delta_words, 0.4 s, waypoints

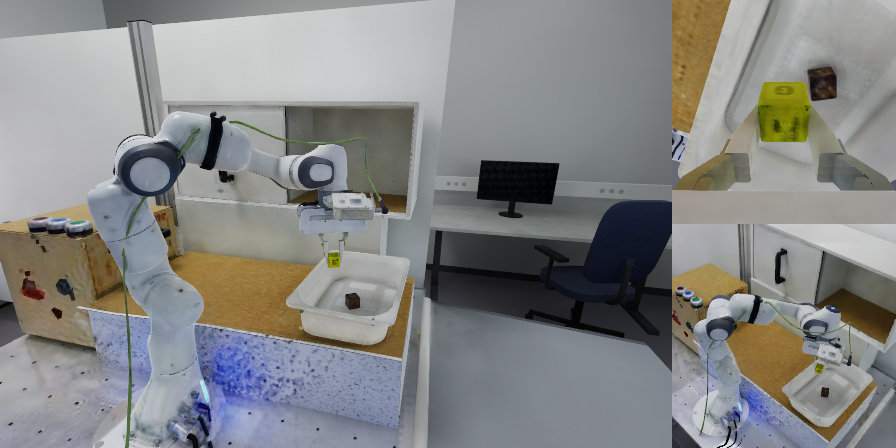R -8 408 974, 2 99 -14, 99 1 17, 36. Camera 561, 0 29 96, 100 0 0

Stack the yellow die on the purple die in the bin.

R right 58 down 71 near 20 ccw 5 tipright 1 close 36
